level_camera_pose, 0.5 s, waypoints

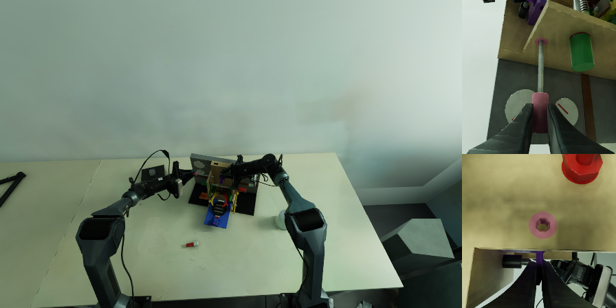R -23 722 512, -82 55 17, -18 3 -98, 5. L -171 751 536, 79 26 56, -6 94 -34, 14. Camera 936, 1 75 66, 100 -1 0
R494681378418555517482503402005 L457688384579526556494594466014

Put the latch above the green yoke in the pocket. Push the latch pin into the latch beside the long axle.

R494681378418555517482503402000 L461688384578526557493594467000
